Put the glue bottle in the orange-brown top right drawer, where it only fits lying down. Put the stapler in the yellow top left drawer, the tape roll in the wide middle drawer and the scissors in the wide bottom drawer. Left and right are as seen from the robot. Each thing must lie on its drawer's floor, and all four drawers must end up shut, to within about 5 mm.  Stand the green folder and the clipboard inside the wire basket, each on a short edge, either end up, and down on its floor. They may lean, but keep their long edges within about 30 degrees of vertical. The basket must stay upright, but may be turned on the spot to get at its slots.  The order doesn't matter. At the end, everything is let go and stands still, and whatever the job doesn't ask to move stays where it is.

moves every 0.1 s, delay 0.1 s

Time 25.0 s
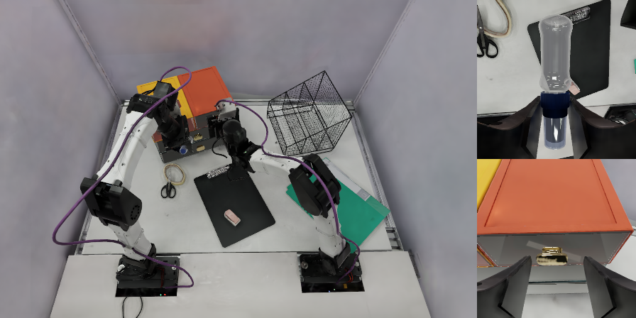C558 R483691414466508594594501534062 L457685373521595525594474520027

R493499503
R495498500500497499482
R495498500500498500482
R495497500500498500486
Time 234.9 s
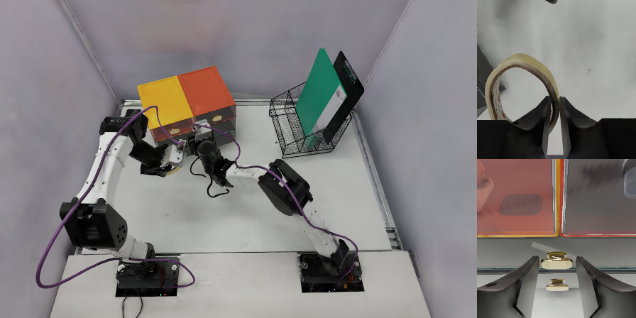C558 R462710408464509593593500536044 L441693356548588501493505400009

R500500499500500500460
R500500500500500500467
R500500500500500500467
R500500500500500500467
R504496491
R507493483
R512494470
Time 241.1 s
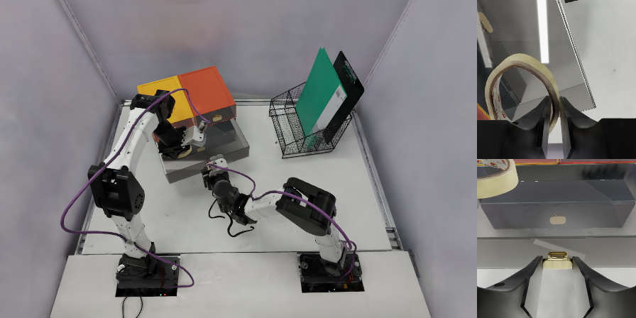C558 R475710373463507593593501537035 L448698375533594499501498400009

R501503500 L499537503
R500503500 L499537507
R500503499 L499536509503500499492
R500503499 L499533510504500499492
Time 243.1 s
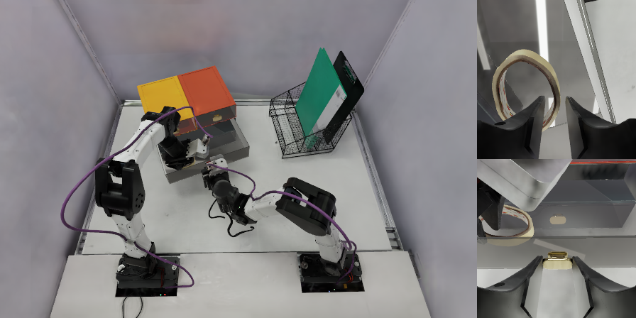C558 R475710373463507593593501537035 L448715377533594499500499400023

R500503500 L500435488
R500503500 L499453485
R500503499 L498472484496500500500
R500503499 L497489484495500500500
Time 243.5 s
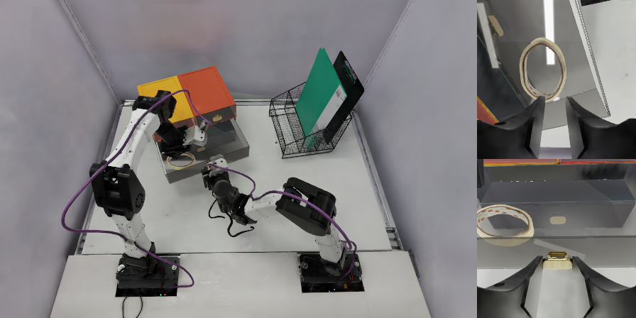C558 R475710373463507593593501537035 L448699378533594502500502400023

R500503499 L498493487496500500500
R500503500 L499493492
R500503500 L501493494
R500503500 L501493496
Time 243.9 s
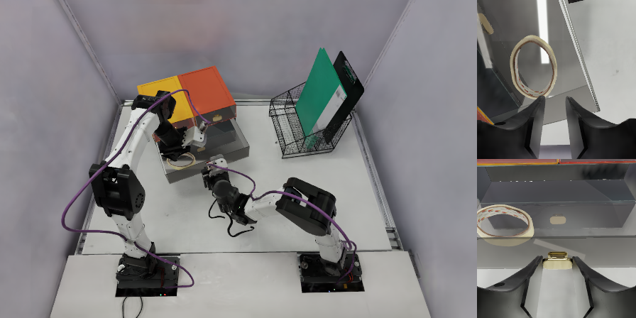C558 R475710373463507593593501537035 L448699376533594498500498400023

R500502500 L501493498
R500503500 L501494500
R500503500 L501495501
R500503499 L501496501
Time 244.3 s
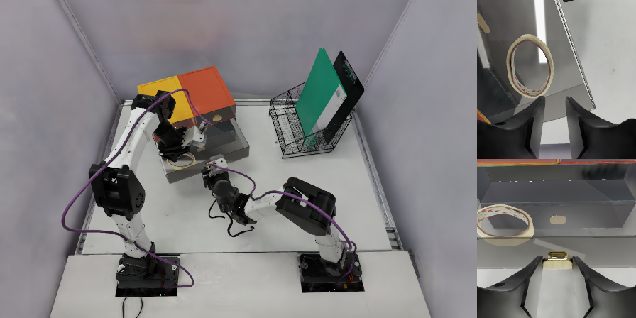C558 R475710373463507593593501537035 L448698375533595497500497400023

R500503499 L501496501
R500503499 L501497500
R500502500 L501497500
R500503500 L501497500
R501503500 L500498500
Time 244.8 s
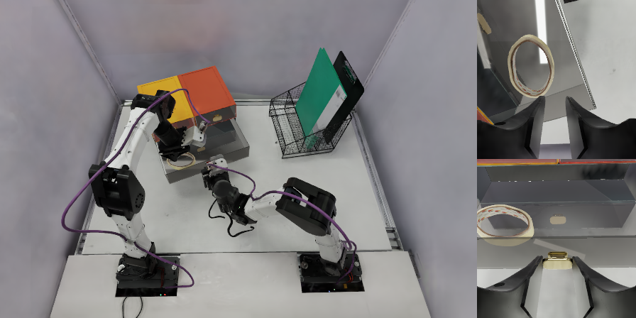C558 R475710373463507593593501537035 L448697375533594498500498400023

R500503500
R500503500
R500503500
R500503500
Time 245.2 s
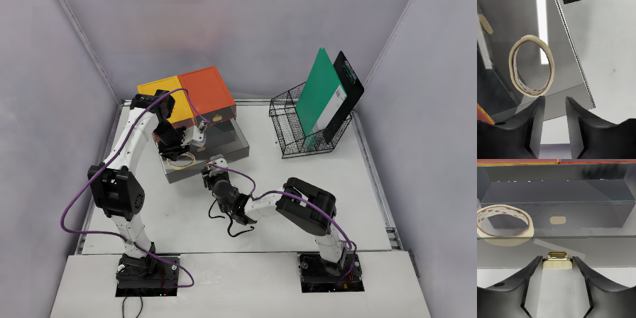C558 R475710373463507593593501537035 L448697375533594499500499400023

R500503500
R496502508 L497493497503500499500
R493502517 L495486494505500497500
R487502530 L491476491508500495500
R482501542 L489472487509500494500
R482502541 L490479488507501495500
R482502542 L492485488505501495500
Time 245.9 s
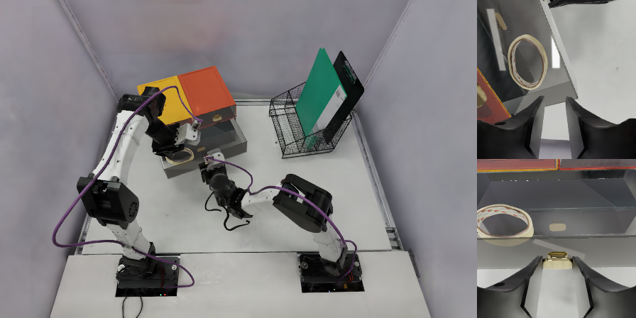C558 R473710378464508593593501536035 L446689373537593507500508400023

R482502542 L494489489503502495500
R483501539 L494495491502501496500
R482501542 L496499494
R482502543 L499504496
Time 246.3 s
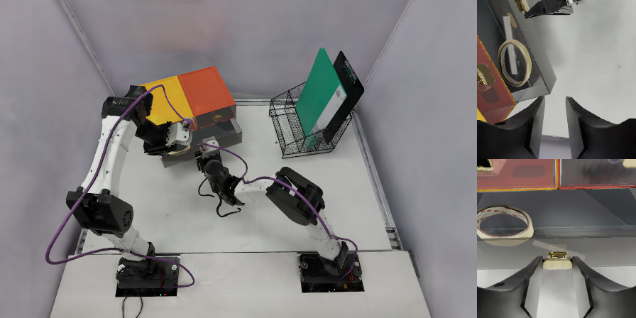C558 R468710391464508593593502536035 L443681370542589516500517401023

R484502536 L501507498497501499500
R486503532 L500510499496500500500
R488503527 L500510499496500500500
R488502526 L500509500496500500500
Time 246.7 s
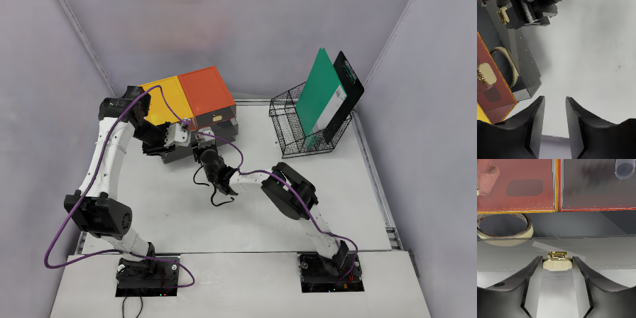C558 R465710401465509593594502535035 L443680370543589516499518402023

R489502524 L500508500497500500500
R491503519 L500506501
R493503515 L500506502
R494503512 L499504502
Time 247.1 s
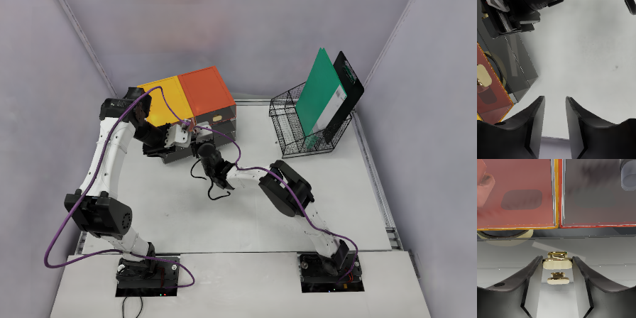C558 R463710406465509593594502535035 L443682369543589514499516401023

R495503510 L500502502
R495502508502498499490
R495502508502498499490
R495502508502498499538
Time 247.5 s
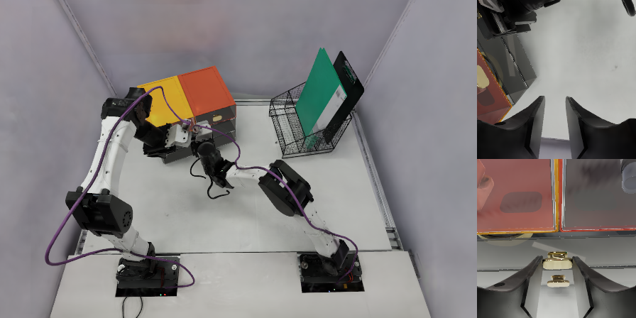C558 R462710407465509593594502535035 L443683369543589513499515401023

R495501508502498499538
R496502506502498499536
R493478506506497505505
R488449506510497511500
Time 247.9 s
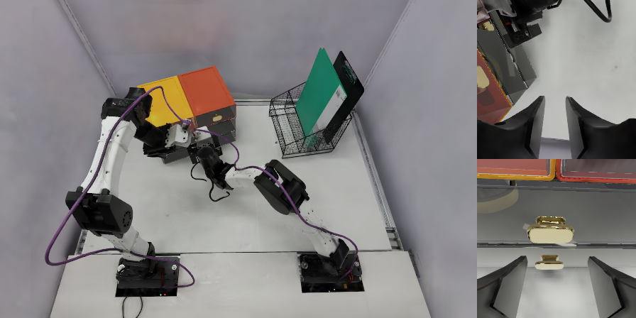C558 R465726407467522592593493535072 L443683369543589513499515401023

R487439506512498514500
R488441506511499514500
R493437501510500513500
R497437496509500511500
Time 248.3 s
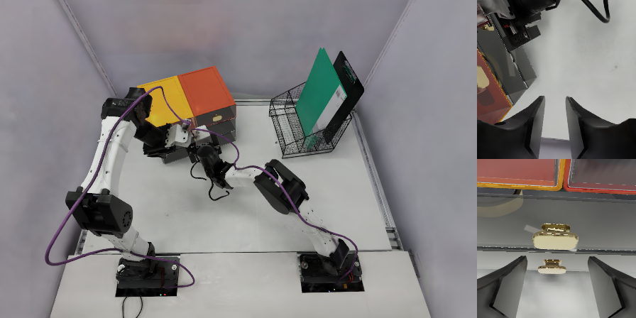C558 R463724407465520591593493537072 L443683369543589513499515401023

R501450489506500508500
R505470483504501505500
R508495480
R508514478
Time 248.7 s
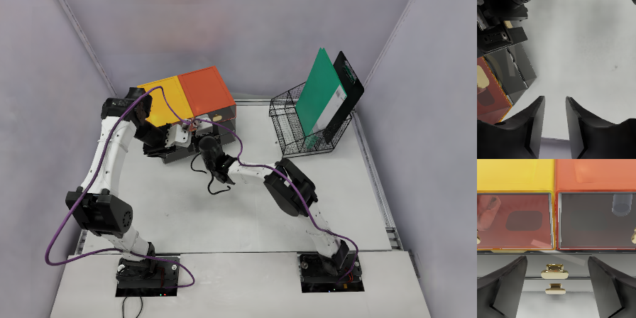C558 R463702407463507593593501537072 L443683369543589513499515401023

R506520480
R506515483
R507507485
R507501486
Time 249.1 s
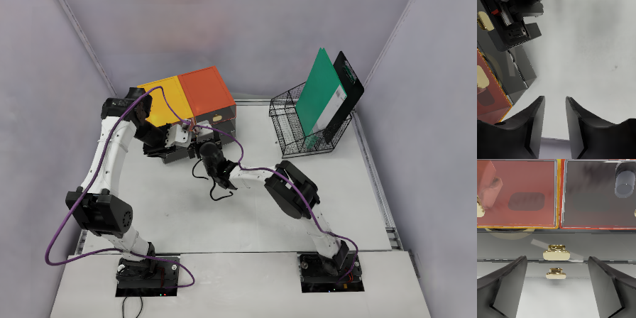C558 R464706402463510592593498538072 L443683369543589513499515401023

R507500486
R506502486
R505506489
R504508491
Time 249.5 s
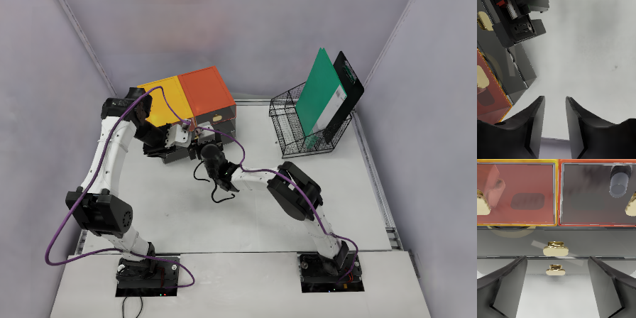C558 R465704400463509592593499537072 L443683369543589513499515401023

R503509493
R503509494
R503509494
R503509493
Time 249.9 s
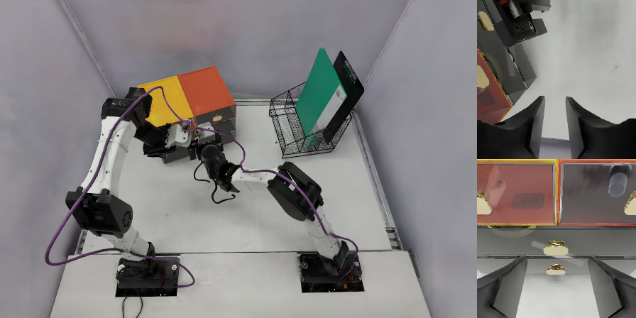C558 R466704400463509592593499537072 L443683369543589513499515401023

R503508494
R502504496
hold
R500498501
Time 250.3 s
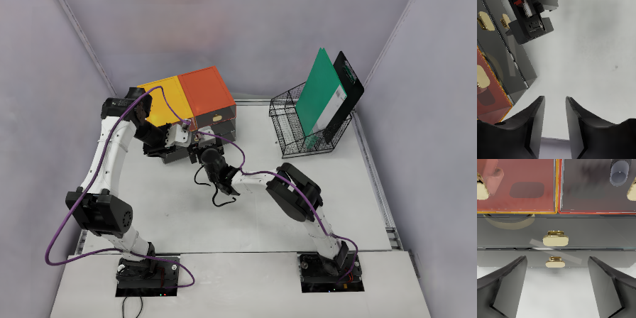C558 R466707398464510593593498536072 L443683370543589513499515401023

hold
hold
hold
hold
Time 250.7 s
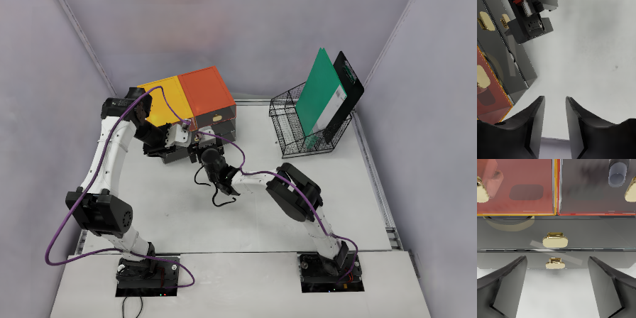C558 R466706398464509593593499536072 L443683370543589513499515401023

R497502507
R495505513
R492507520
R488511525
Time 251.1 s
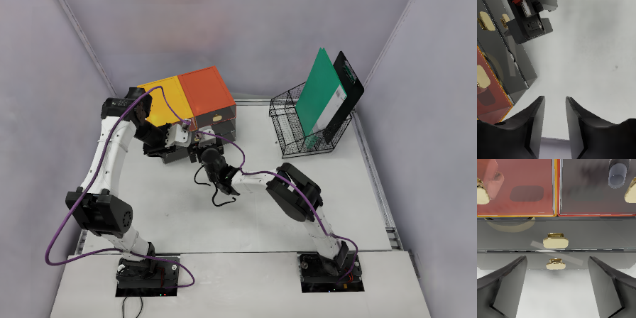C558 R466705398464508593593500536072 L443683370543589513499515401023

R488521527
R491536527496499495500
R492541522495498493500
R492538518495498493500
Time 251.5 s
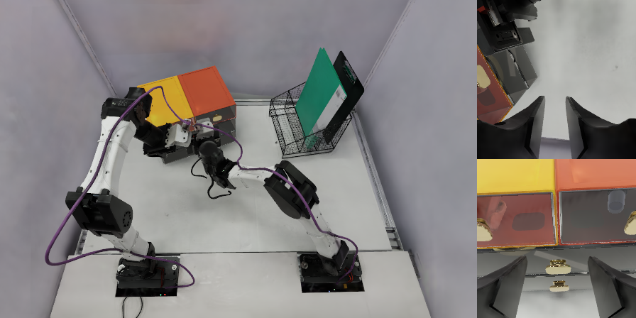C558 R463701404465503594594504535072 L443683370543589513499515401023

R493533513496497494500
R494529511496498495500
R496529509496498495500
R496529509496498495500
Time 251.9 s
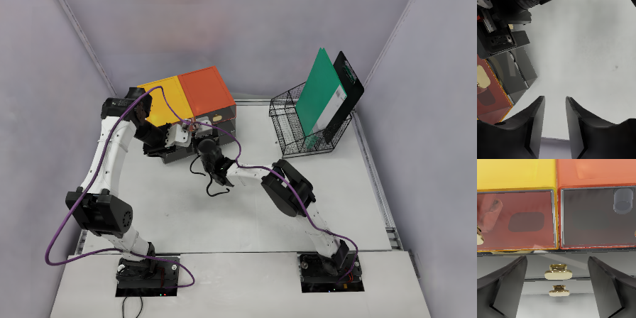C558 R462703407465504593594503535072 L443683370543589513499515401023

R497530507496498495500
R498530507496499494500
R498530507496499494500
R498530507496499494500
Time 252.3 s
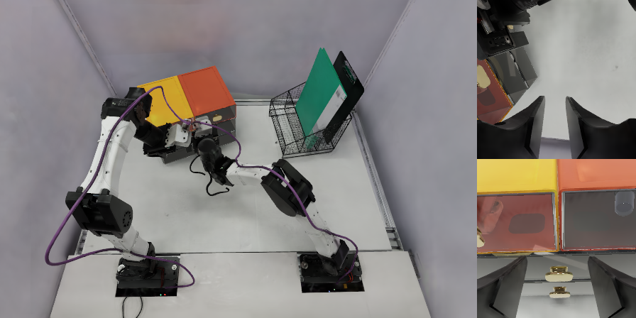C558 R462703408464504593593503536072 L443683370543589513499515401023

R501521500497499495500
R505509493497499496500
R508495486
R509490480
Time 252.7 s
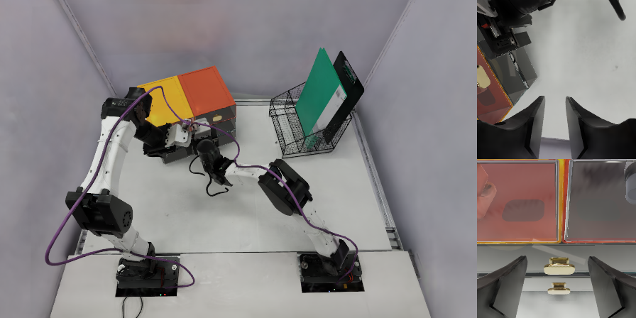C558 R461709409463508593593501537072 L443683370543589513499515401023

R508485482
R507474482502500502500
R505468482504500504500
R505470480504500504500
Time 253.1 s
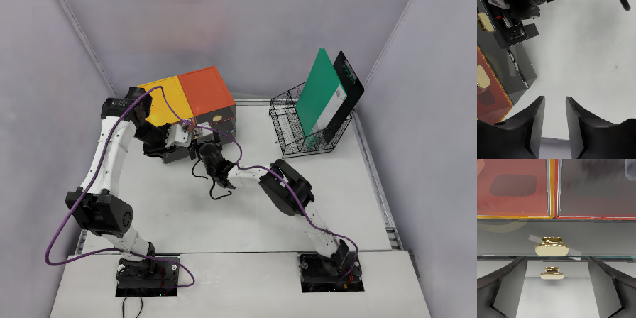C558 R464714406464513592593497537072 L443683370543589513499515401023

R504472481504501504500
R503473483504501505500
R504472484504501505500
R505471485504501505500
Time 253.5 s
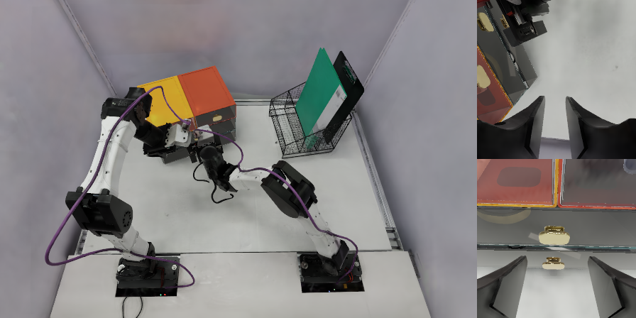C558 R465714402463515592593497538072 L443683370543589513499515401023

R505470486505502506500
R503469489505502506500
R502470491505501506500
R501472492504501506500
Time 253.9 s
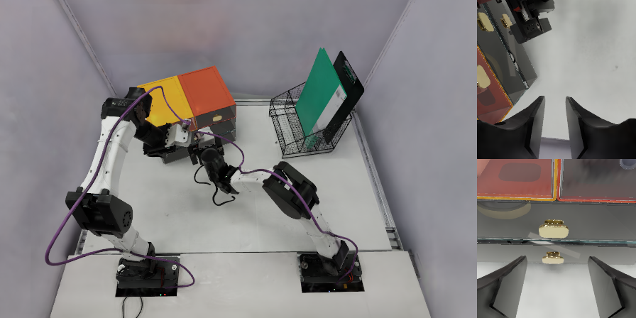C558 R466713400463514592593496537072 L443683370543589513499515401023

R502472493504501506500
R502472493504501505500
R502472493504501505500
R501473494504501505500
R499479496503501505500
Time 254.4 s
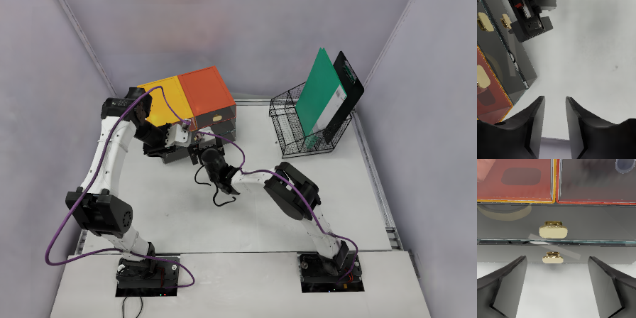C558 R467710399464512592593498537072 L443683370543589513499515401023

R500492498502501502500
R501505500
R501511501
R500511500
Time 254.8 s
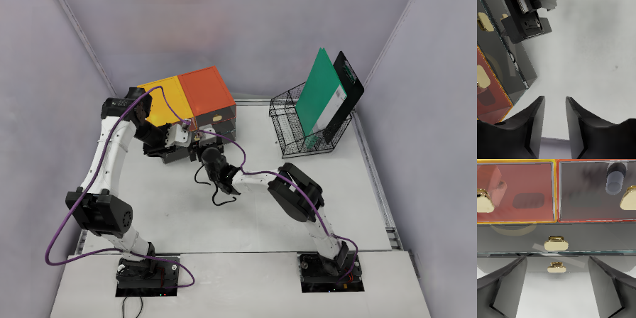C558 R466704398464507593593501536072 L443683370543589513499515401023

R500510501
R500510501
R500510500
R500509500
R500509500
R500509500
R500509500
R500509500
R500507500
R500504500
